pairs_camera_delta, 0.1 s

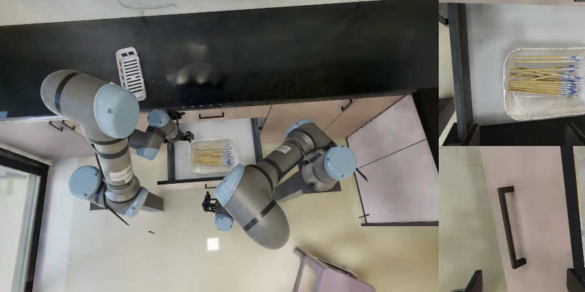R 19 242 1354, 0 -26 97, 9 -96 -25, 87. L -185 -18 1259, 17 29 94, 98 -11 -14, 87. Camera 1095, -1 -30 -95

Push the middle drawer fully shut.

R: position x=-5 y=+11 z=+38 rotation rx=+3.4 ry=+0.3 rz=-8.3 grip=+1 | L: position x=+0 y=+0 z=+0 rotation rx=+0.0 ry=+0.0 rz=+0.0 grip=+1
